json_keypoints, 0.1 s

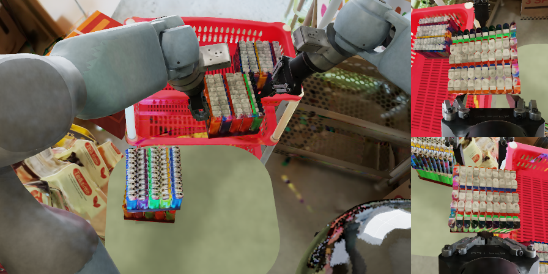R 546 -66 728, 10 41 -91, 98 10 15, 0. L 527 67 727, 26 -31 -91, -96 -10 -24, 70. Camera 3 184 1500, 49 -13 -86, -6 -99 11
{"right": {"points": [534.9, -115.5, 836.7, 536.6, -67.2, 726.4, 556.3, -65.2, 729.4]}, "left": {"points": [495.8, 103.9, 836.3, 483.9, 62.4, 715.6, 570.9, 71.8, 737.5]}}

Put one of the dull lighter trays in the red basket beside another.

{"right": {"points": [559.7, -97.0, 848.3, 563.1, -47.9, 738.3, 582.7, -46.0, 741.7]}, "left": {"points": [532.0, 99.2, 847.4, 519.9, 53.0, 728.5, 606.6, 59.5, 751.0]}}
